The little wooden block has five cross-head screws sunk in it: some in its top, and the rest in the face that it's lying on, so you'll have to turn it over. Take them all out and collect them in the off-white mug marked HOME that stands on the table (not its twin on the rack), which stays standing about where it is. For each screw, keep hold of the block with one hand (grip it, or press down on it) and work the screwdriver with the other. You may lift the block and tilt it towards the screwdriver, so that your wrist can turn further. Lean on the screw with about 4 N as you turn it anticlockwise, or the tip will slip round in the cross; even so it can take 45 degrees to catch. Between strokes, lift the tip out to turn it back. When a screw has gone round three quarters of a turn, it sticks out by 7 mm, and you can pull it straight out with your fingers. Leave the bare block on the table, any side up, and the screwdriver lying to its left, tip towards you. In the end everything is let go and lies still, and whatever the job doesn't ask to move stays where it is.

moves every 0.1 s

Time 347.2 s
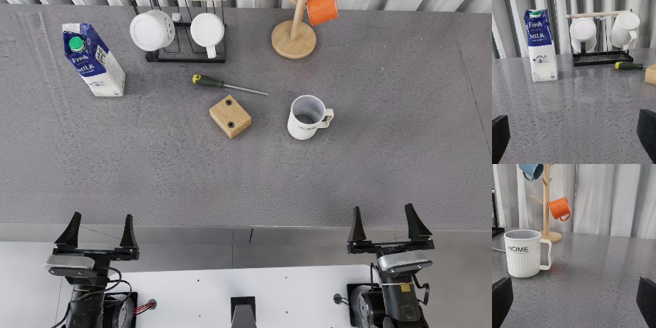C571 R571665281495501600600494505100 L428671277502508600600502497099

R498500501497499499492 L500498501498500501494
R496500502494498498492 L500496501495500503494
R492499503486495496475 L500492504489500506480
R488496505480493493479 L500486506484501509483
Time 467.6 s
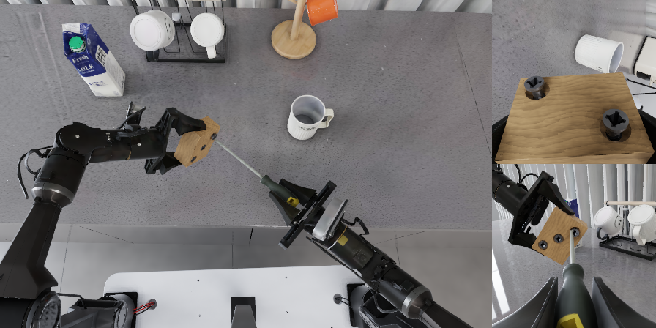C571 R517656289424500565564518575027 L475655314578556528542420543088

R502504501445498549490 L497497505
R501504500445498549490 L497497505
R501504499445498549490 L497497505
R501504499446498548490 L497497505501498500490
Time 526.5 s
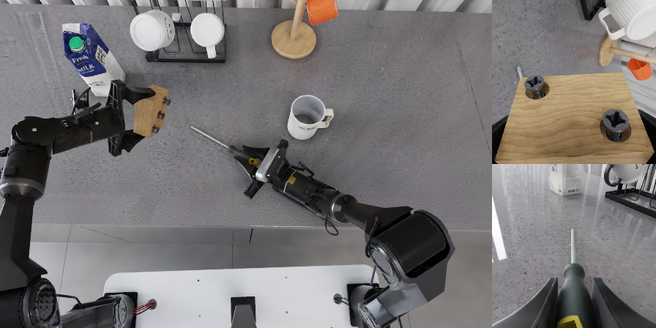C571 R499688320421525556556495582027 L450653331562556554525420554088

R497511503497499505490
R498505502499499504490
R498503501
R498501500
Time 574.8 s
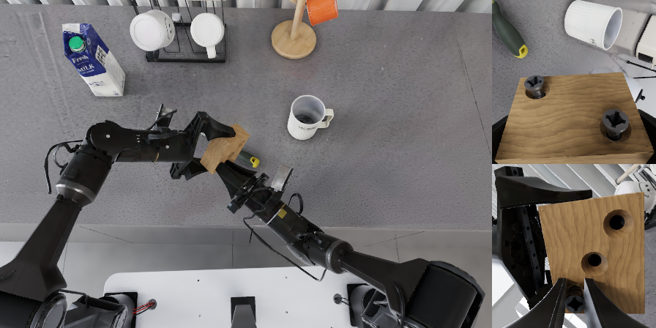C571 R490657302425491566541572556014 L489653309582555518543421544088

R508508496491504492500 L478502528507490504490
R508509498490505491500 L477502529508490504490
R506510499490505491500 L481502524507492504490
R505512501489505490500 L489502513505496503490
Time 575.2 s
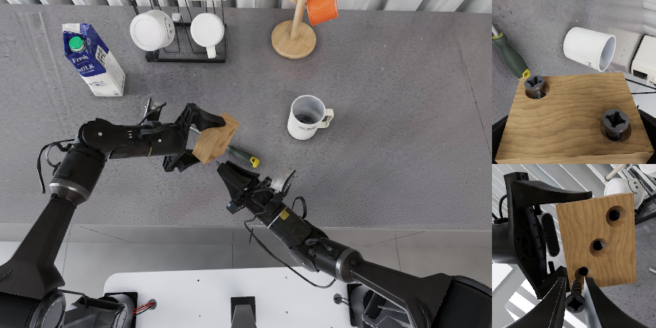C571 R491655300428499569548572550014 L484653315579555527541420544088

R505512503491504492500 L493502509503498502490
R506511504493502494500 L493502508503498502490
R504511501495501496500 L494502508503498502490
R502510498495501497500 L494502508503498502490
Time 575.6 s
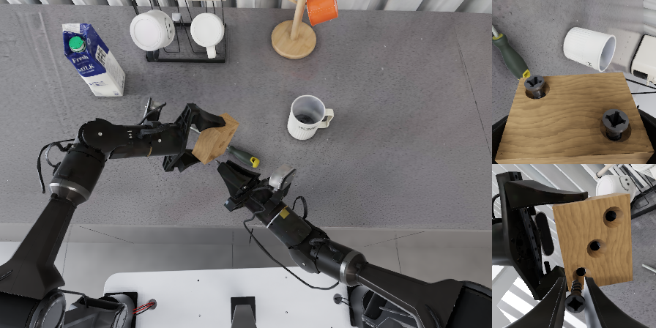C571 R491655301429504570551572547014 L484653315579555527541420544088

R500512497496501497500 L493502508503498502490
R499514497496501497500 L493502508503498502490
R500517497496500496500 L493502508503498502490
R501518499496500497500 L494502508503497502490
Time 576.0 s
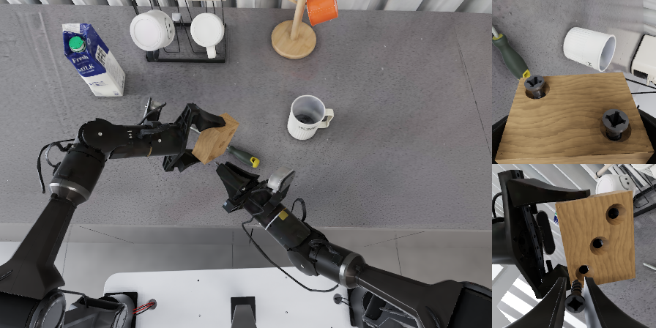C571 R491655300429504571551573546014 L484653315579555528541420544088

R503519501497500497500 L494502508503497502490
R504520502497500497500 L495502507502498502490
R506521503496500496500 L494502505
R507521504496500496500 L495502505
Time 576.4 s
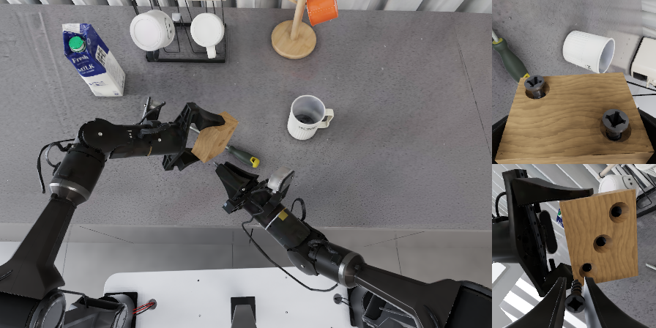C571 R491655300429503570550572548014 L484653316578555529541420543088

R508519505495501496500 L495502505
R508517504495501496500 L496502504
R506515503495501496500 L496502504
R504513501495501496500 L496502504
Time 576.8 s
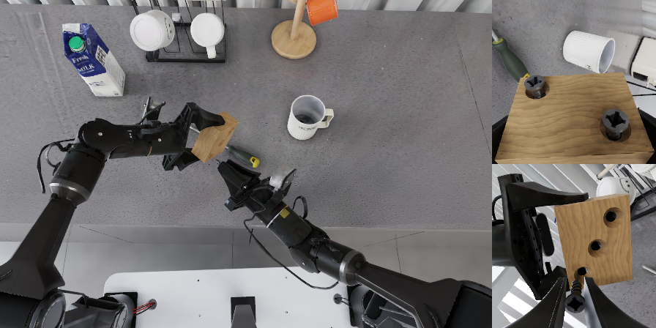C571 R491655301429503570550572547014 L484653316578556529541420543088

R502515499495500496500 L495502505
R501515498496500496500 L495502505
R501515498496501497500 L497501504
R502515499496501497500 L497501504
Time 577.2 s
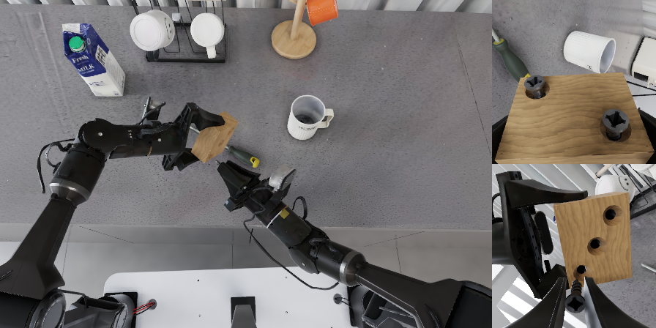C571 R491655301429504570551572547014 L484653316578556529542420543088

R503514500496501497500 L497501504
R503514501497501497500 L497501504
R503514501497501497500 L497501504
R503514501497501497500 L497501504
R503514501497501496500 L497501504
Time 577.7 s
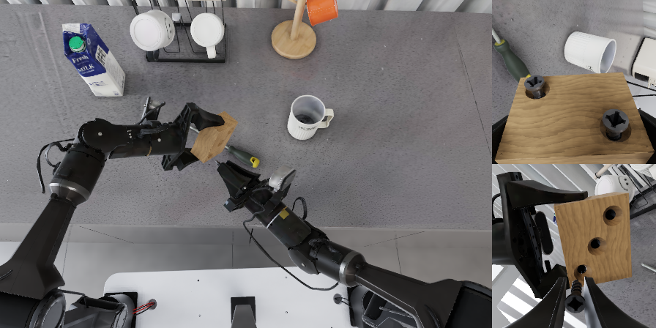C571 R491655300429504571551572547014 L484653316578556529542420543088

R503514501497500496500 L498500503
R503514501496500497500 L499500502
R503514500496500497500
R502515500496500497500
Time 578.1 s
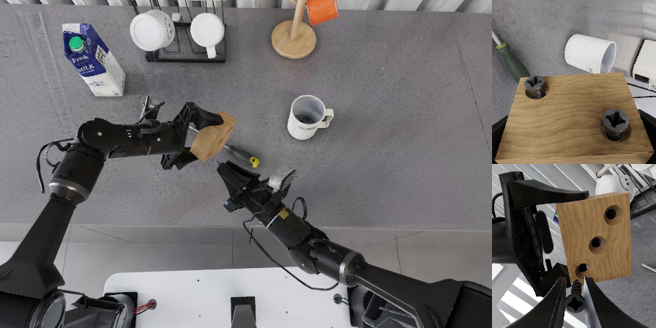C571 R491655300429504570551572547014 L483653316577556530542420543088

R503515500496500497500
R503514500496500497500
R503515500496500497500
R503515500496501497500
R503515500496501497500
R503515500496501497500
R503514501496501497500
R503514501496500497500
